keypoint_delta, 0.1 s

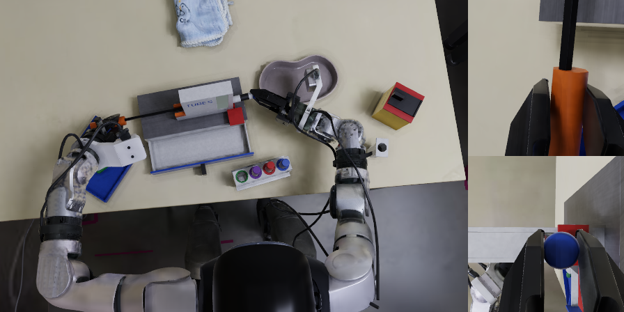R 44 840 257, -90 5 44, 6 100 1, 17. L -243 846 201, 24 66 71, 15 70 -70, 18. Camera 921, 0 99 15, 100 0 0

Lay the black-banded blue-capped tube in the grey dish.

R518501504504516506502483506 L500500500497488512503513487
